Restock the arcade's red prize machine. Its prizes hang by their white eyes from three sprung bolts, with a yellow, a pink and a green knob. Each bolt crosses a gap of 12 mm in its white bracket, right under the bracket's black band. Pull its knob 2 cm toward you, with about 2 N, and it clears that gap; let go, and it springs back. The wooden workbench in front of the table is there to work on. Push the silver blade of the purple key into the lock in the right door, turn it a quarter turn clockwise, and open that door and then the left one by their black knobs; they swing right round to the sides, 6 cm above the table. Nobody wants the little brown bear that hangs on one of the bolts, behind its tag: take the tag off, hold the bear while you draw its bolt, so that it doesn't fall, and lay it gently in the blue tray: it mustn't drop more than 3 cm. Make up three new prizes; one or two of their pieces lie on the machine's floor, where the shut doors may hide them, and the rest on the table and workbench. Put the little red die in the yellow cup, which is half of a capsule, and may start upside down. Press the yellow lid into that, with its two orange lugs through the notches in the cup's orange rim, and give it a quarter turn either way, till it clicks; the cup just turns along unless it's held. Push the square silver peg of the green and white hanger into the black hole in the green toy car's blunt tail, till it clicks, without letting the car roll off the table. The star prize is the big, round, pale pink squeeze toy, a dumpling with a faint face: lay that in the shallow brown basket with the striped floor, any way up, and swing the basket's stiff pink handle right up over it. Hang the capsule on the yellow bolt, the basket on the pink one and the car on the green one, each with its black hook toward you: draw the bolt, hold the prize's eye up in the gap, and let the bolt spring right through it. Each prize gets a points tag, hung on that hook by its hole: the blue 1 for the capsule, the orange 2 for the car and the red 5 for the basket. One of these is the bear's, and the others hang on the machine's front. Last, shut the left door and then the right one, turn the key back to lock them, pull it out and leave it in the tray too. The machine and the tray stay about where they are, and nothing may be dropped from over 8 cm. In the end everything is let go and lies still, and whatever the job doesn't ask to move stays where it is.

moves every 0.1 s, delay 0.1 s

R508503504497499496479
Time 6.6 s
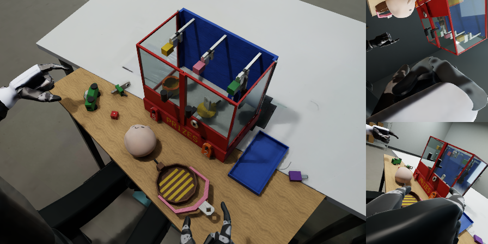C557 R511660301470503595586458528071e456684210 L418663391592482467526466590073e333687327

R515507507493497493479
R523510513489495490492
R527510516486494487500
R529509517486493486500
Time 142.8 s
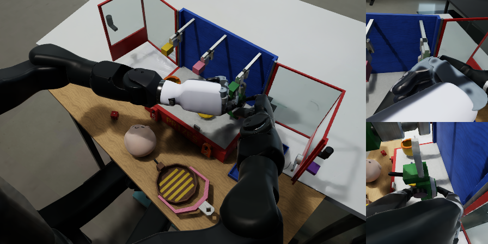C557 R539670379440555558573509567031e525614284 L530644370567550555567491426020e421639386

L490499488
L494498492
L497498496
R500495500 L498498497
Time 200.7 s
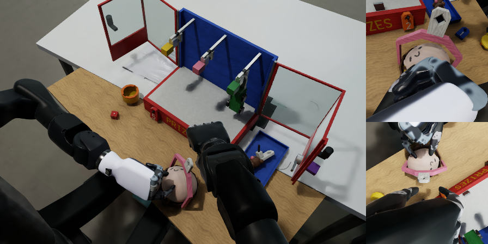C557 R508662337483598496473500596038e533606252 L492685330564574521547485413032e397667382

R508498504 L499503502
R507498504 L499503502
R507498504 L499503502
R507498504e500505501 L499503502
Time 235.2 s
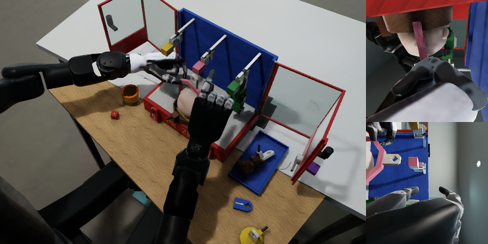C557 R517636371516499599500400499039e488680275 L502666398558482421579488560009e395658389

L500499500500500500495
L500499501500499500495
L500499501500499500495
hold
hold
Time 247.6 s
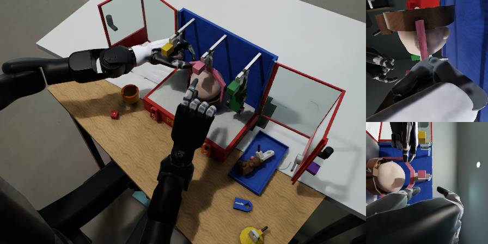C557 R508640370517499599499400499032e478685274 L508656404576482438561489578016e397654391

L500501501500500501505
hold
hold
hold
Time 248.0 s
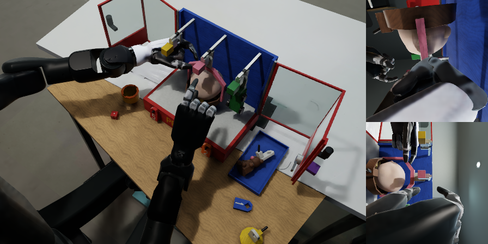C557 R508640369517499599499400499032e478685274 L508655404576482437561488578022e397654391

hold
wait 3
L488503510500500500518
L476505519500500500518
L480505518500499500510
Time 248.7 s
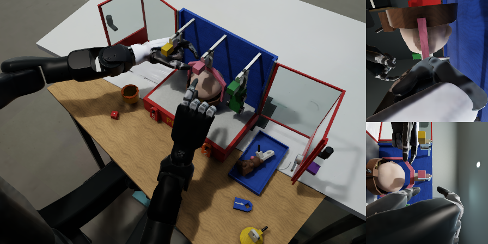C557 R508640369517499599499400499032e478685274 L507655405575482436563488577034e395654391

L479510515505500502500
L476512510509502504500
L474513506513504507500
L475514501516505508500
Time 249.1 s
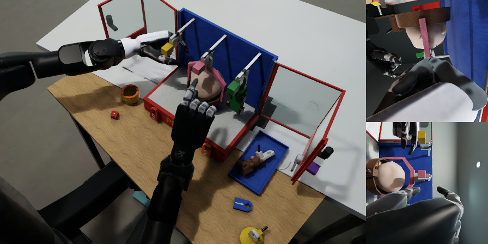C557 R508640369517499599499400499032e478685274 L499657410574490434565483574038e389652394

L476513497517506508500
L477513495517506508500
L477513495517506508500
L478513494517507508500
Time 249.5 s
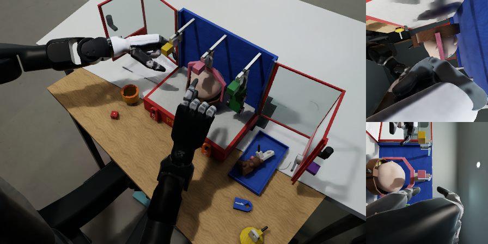C557 R508640369517499599499400499032e478685274 L490662408568514428573474564038e381648397

L478513494517507508500
L478513493517507508500
L478512493517507508500
L479511493517507508500
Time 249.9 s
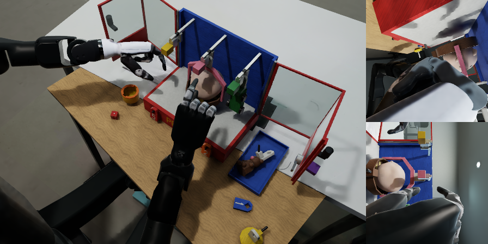C557 R508640369517499599499400499032e478685274 L482669405558539428582469549038e374643399

L479511493517507508500
L479512493517507508500e485492502
L479512493517507508500e486493501
L479513492516507508500
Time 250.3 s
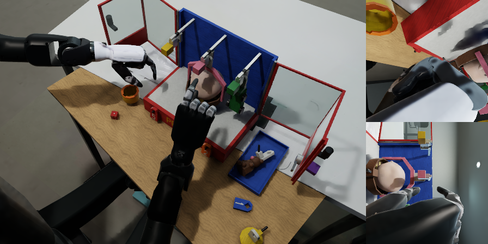C557 R508640369517499599499400499032e478685274 L474673402545562436589468532038e369639401

L479514491516507508500
L479514491517507508500
L479511492517507508500
L479511492516507508500
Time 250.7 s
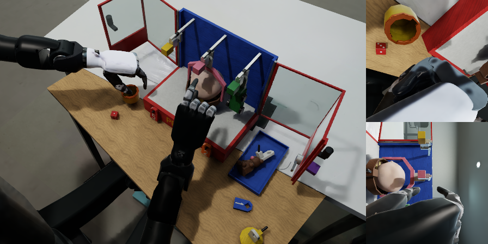C557 R508640369517499599499400499032e478685274 L466680399531581450595473516038e365635401

L480511492516507508500
L480512491517507508500
L480512491517508508500
L481511490515507508500e492504498
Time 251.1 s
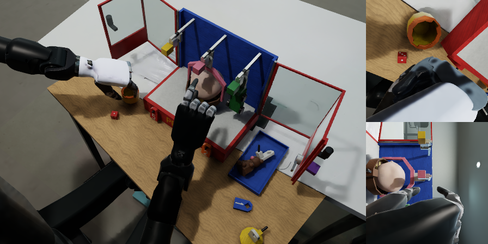C557 R508640369517499599499400499032e478685274 L458685396517594469598482501038e362632402

L488506494509504505500e493508497
L492505493506504503500
L488512493508504505500
L488510493508504505500
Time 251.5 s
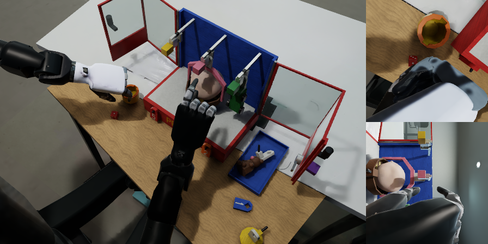C557 R508640369517499599499400499032e478685274 L454686395509598485599490491038e360632402

L490508493506503504500e494511496
L494505496503502502500e493514495
L494507494501502501500
L493509494503502503500
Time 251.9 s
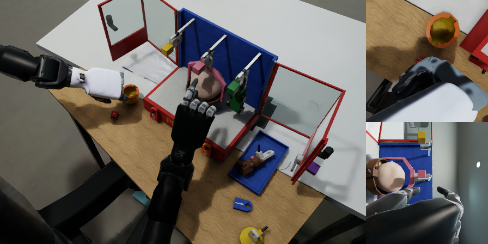C557 R508640369517499599499400499032e478685274 L451688394504600493599495488038e359634401

L493507493504502503500
L494506493504503503500e496512495
L495505494503503502500e495515494
L497506494
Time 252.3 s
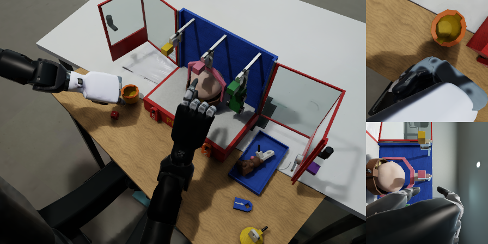C557 R508640369517499599499400499033e478685274 L448689394500600500599500485038e358636400

L497506495
L499504496
L500502497
L500502497
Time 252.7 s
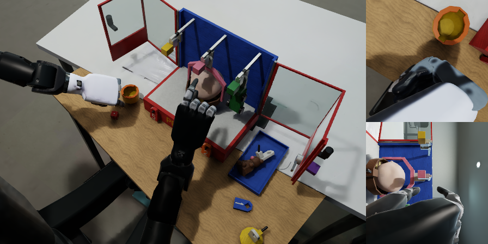C557 R508640369517499599499400499033e478685274 L447690393500600500599500485038e357638399

L500502497
L500501497
hold
hold
hold
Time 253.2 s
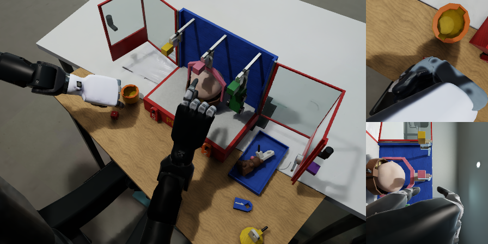C557 R508640369517499599499400499033e478685274 L447691392500600500599500484038e357639399

hold
L500508500500498500500
L500515500
L500516499499498501500
L499515499e498520492
L500512500499498500500e497521491
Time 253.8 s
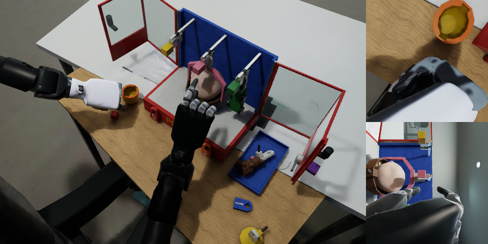C557 R508640369517499599499400499033e478685274 L448694392500600501599500485038e357642398

L498513498
L497513498
L499510500
L500509500e498514493
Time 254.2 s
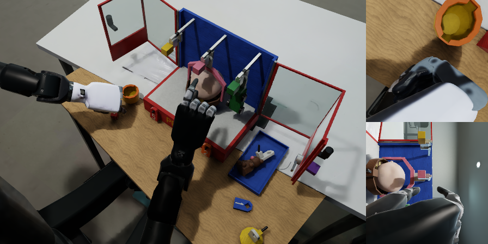C557 R508640369517499599499400499033e478685274 L448698392500600499599500487038e356647396

L500508500e497515492
L499507499
L498505499
hold
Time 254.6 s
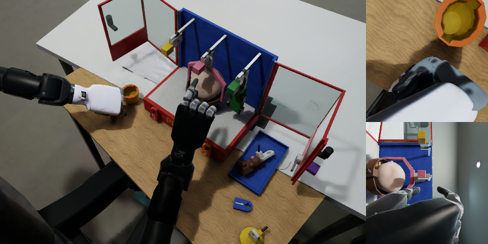C557 R508640369517499599499400499033e478685274 L448700391500600499599500487038e356651394

hold
hold
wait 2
L500500501500499500460
L500500501500499500460
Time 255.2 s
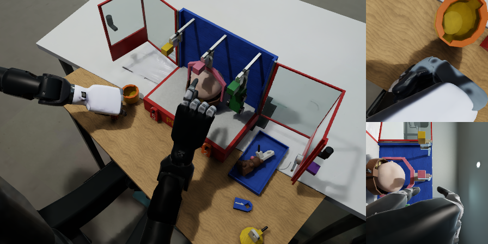C557 R508640369517499599499400499033e478685274 L448701391500600499599500487028e356651394

L500500500500500500485
L500500500500500500485
L500500500500500500485
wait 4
L501485502
L502470504
L508459512
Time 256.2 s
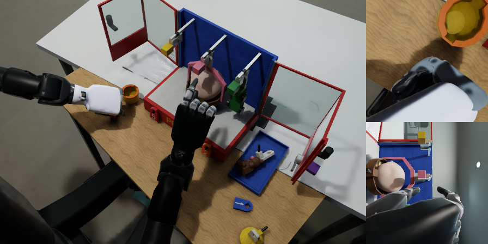C557 R508640369517499599499400499033e478685274 L447699391498600498599502488019e356650394

L516453522502500498490
L520464530503500498490e515484510
L521478532503500498490e516491507
L518489527
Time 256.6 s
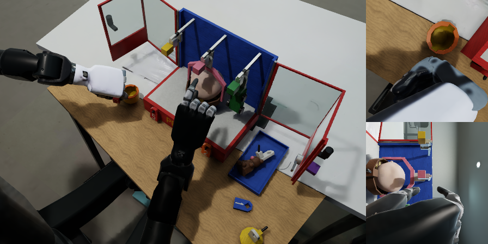C557 R508640369517499599499400499033e478685274 L452686399499600499599501488019e359644398

L513493513
L511499509
L510505508
L508507508
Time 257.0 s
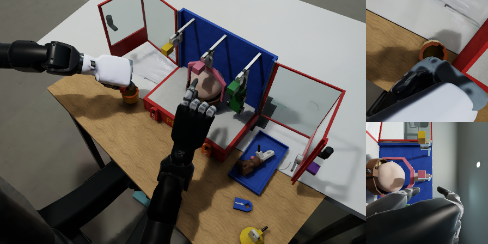C557 R508640369517499599499400499033e478685274 L456685406500600499599500488019e363643399

L507506506
L505503504
L504504502
L503505501
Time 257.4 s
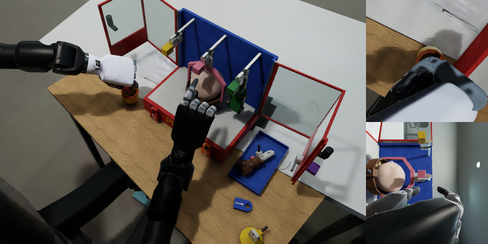C557 R508640369517499599499400499033e478685274 L458688408500600499599500489019e365644399

L503506500
L502507500
L501507500
L501504499
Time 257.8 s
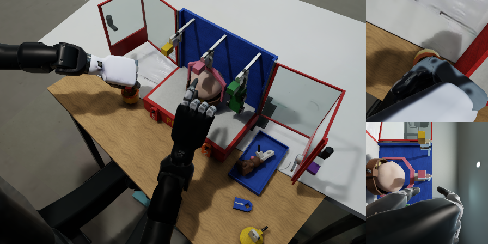C557 R508640369517499599499400499033e478685274 L459689409501600500599499488019e366645398

L501501499e502496502
Le501496502
hold
L501498501
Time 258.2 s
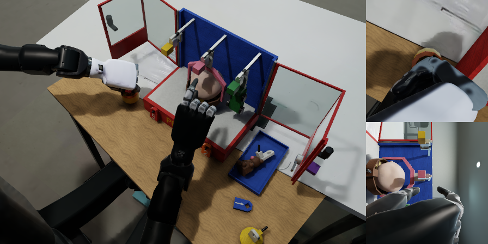C557 R508640369517499599499400499033e478685274 L459692408499600499599501487019e366645398

hold
hold
hold
hold
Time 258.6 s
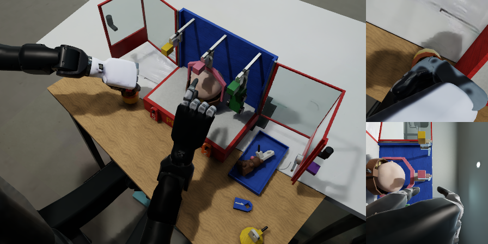C557 R508640369517499599499400499033e478685274 L459691408500600499599500487019e366645399

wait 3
L500500500500500500519
L500500500500500501519
L500500500500500501510
L500500499500500500505
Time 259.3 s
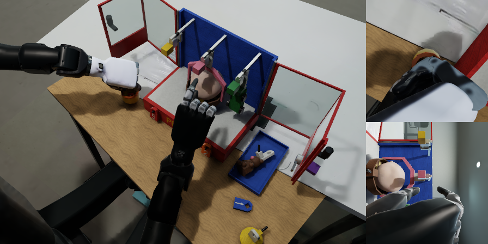C557 R508640369517499599499400499033e478685274 L459691408500600499599500487027e366644399

hold
hold
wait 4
R496502502498499499535 L500486500500500500540
R492505504496499497535 L500472500500500500540
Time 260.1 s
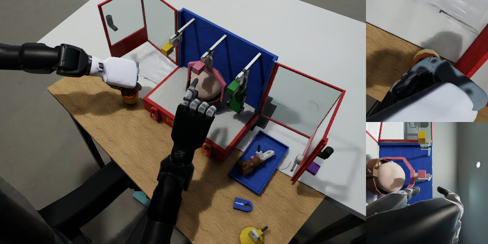C557 R508640370516499599499400499042e478685274 L459690408500600499599500488038e366644399

R487509508493498494517 L501464505497500496519
R484511510490498492505 L503461510495499491505
R484512510490498492500 L501466513493497488500
R483511509490497492500 L499472514490496486500
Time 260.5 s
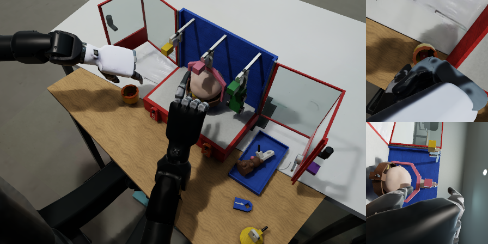C557 R503644373515508599491401510065e479685273 L460678409507599492599492489065e364639400

R483512510490497491500 L498475512489495485500
R483511510490497491500 L495479510489495486500
R482512511490497491500 L494481505489495487500
R482511511491497491500 L494481504489494487500
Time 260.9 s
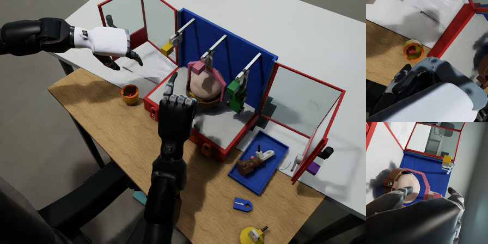C557 R497650377513522597481405524065e481684272 L461666412529593478595470497065e359639400

R482511511490497491500 L494481501489494486500
R482511511490497491500 L493482497490495486500
R481509510491497491500 L492484494489496486500
R482510510491498491500 L491485493489496486500
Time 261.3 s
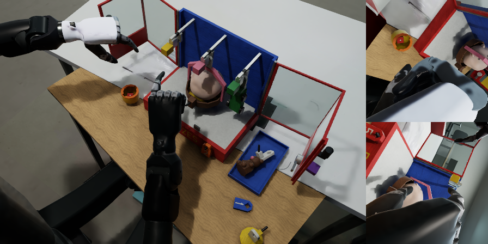C557 R490656381513534593469412537065e483683273 L460657412549581467587451510065e353641397

R481510510490497491500 L490486493489495486500
R481510511490497491500 L489487491488496486500
R481509510491497491500 L488491490488496486500
R481509510491497491500 L487493490488496487500
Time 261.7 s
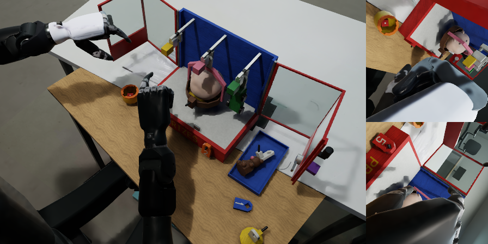C557 R484661385515546587459423548065e485682275 L457648410567562459574437523065e347646394

R481509510491497491500 L485496488487497487500
R481509510491497491500 L485497487487497486500
R480509511491497491500 L484500487487496486500
R479508511491497491500 L483502486487496487500
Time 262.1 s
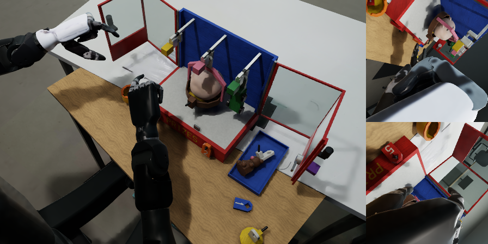C557 R478666389519556580449436557065e486679278 L451644406579540454558428538065e341652388

R479508510491497491500 L482504485486497486500
R479508510491497491500 L481504485486497486500
R479508510491497491500 L480505485486497486500
R479508510491498491500e507484520 L480504484487497486500
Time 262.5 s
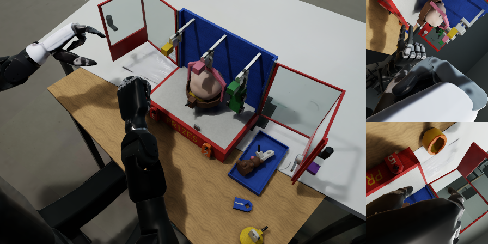C557 R470671392524565572440451564065e487677284 L445642402587515454541426553065e336660379

R480508510491498490500e508482521 L479504484487497486500
R481507510491497490500 L478504484486497485500
R482507509491497491500 L477504484486497485500
R479508508491497491500 L477505484486497485500
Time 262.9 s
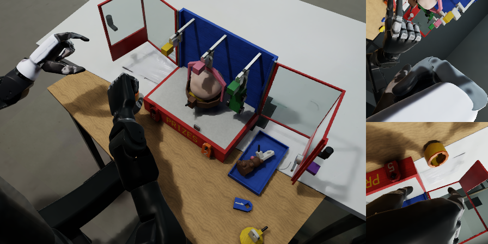C557 R464676395531571563434468568065e488671291 L437642396590490457524429566065e332668368

R479508508491498491500e501480524 L477504484486497485500
R479508508492498491500e502477525 L477503486487497486500
R488501507496498493500 L485503491492498491500
R491499506497498495500 L487503492493498492500
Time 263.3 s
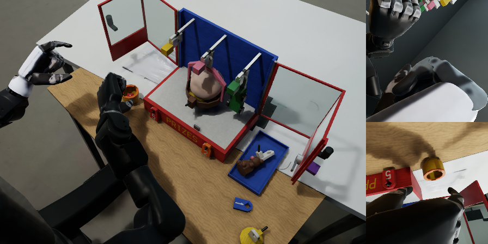C557 R456681397537575555430484569065e487666299 L429642391587467463509437577065e329675356

R491503504495499495500 L486501492493498491500
R490505504495499495500e500484515 L487501492493498492500
R490503504497498496500e502483514 L489501494494498494500
R496498504499499496500 L492500496496499496500
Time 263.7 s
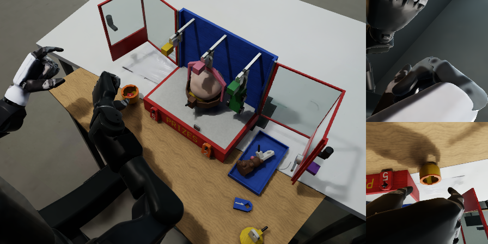C557 R453683398540577550428492569065e487662303 L424642388584455468501443582065e328678349

R498498503499500497500 L493500497497499496500
R496501502498500498500 L493499497497499495500e501507485
R495503501498499498500e501489508 L492500496496499495500e502507483
R495503501498499497500e502488509 L492500496495499495500
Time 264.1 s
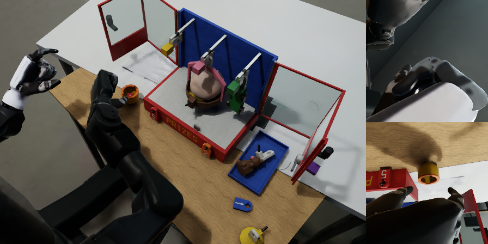C557 R452683399542577549428495569065e487659306 L422642387581450471498446584065e328680345

R498500502498499496500 L493500496496499496500
R500499502 L495500497498499497500
L497500499
hold
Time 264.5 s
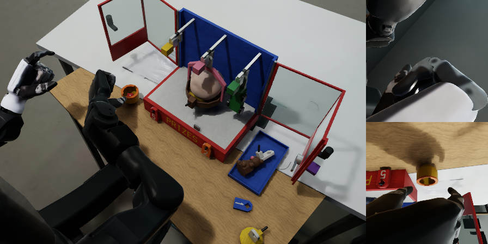C557 R451683400543576548427499568065e487656308 L420642386579446473495450586065e328681341

hold
hold
hold
hold
hold
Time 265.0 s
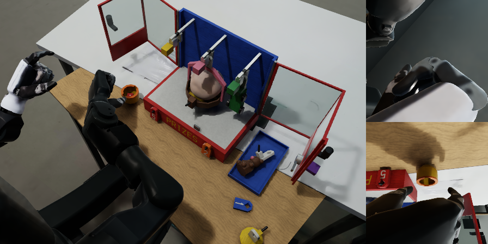C557 R451683400544576548427499568065e487656308 L420642386579445473494450587065e328681341

hold
R509506506500501500500
R517511512
R515508509
R513508507500502500500
R511510508
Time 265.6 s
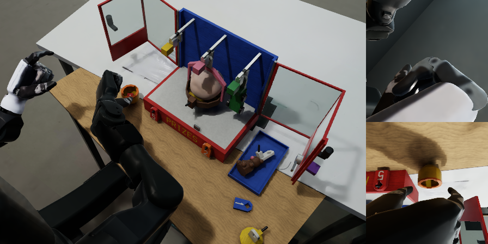C557 R455687402545577546428500569065e487655308 L420642386579445474494450587065e328681341

R511511508
R507510506
R503509504
R502508503
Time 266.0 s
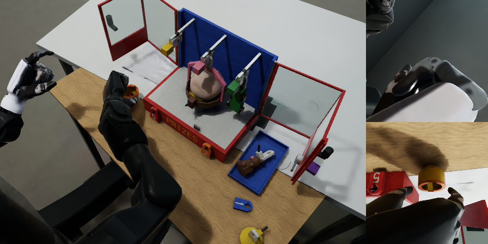C557 R459691405545577546428500570066e486656309 L420642386579445474494450587065e328681341

R501507502
R501504501
R501505501
R501506502
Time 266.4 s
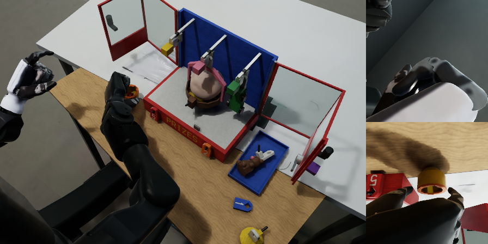C557 R459693406545576546428500570066e485656309 L420642386579445474494450587065e328681341

R501507502e499498502
R500504502e500497502
hold
R500498502
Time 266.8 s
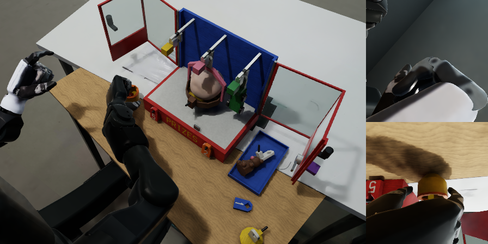C557 R460696406545577546428501570066e485656309 L420642386579445474494450587065e328681341

R499498501
hold
hold
hold
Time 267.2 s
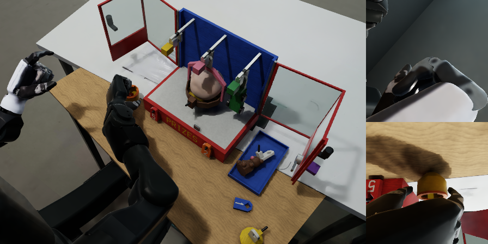C557 R460696406545577546428500570066e485656309 L420642386579445474494450587065e328681341

R500500500501501500460
R500500500501501500460
R500500499500500500460
R500500500500500500460
